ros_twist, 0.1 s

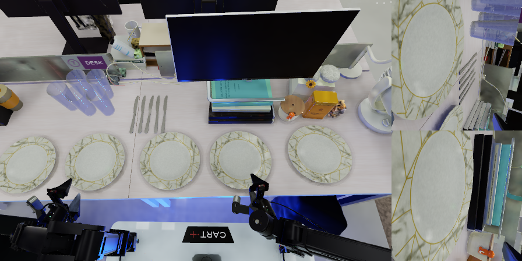R 194 -163 76, 89 19 -41, 41 5 91, 86. L 171 486 111, 90 -10 -43, 42 -3 90, 87. Camera 7 11 927, 43 4 -90, 0 -100 -4

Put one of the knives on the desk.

right_twist: {linear: {x: -0.032, y: 0.000, z: 0.113}, angular: {x: 0.06, y: -0.04, z: -0.02}}
right_gripper: {position: 0.088}
left_twist: {linear: {x: 0.000, y: 0.000, z: 0.000}, angular: {x: 0.00, y: 0.00, z: 0.00}}
left_gripper: {position: 0.088}
